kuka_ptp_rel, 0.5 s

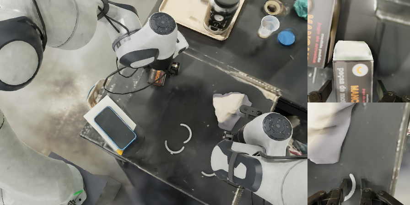R joints -9 13 10 -155 -17 168 8, 401 -222 8, 2 -2 -100, 16 -99 3, 28. L joints -145 -34 137 -129 44 147 -56, 510 146 13, 0 0 -100, 24 -97 0, 82. Camera 159 -15 1009, 23 12 -97, 46 -89 0

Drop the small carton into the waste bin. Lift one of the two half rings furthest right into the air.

R: PTP_REL {A1 -0.44, A2 -0.83, A3 0.66, A4 -0.09, A5 0.77, A6 -0.69, A7 -0.69}
R: GRIP(4.9)
L: PTP_REL {A1 -0.13, A2 0.12, A3 0.09, A4 -0.03, A5 0.17, A6 0.03, A7 -0.18}
L: GRIP(23.9)
